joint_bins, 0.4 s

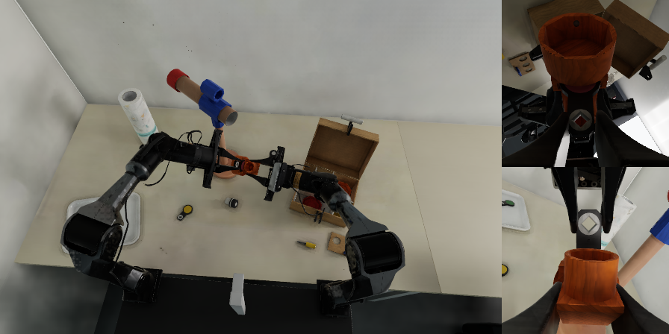R joints 17 93 -49 -77 -56 24, 324 -27 249, 32 92 -23, 88 -19 44, 36. L joints -16 92 -72 -64 62 -55, 312 28 291, 12 -86 -50, 87 -15 47, 19. Camera -97 -41 1021, 48 2 -88, 6 -100 1

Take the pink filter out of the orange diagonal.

129 128 127 127 128 129 0 134 121 121 134 140 117 0
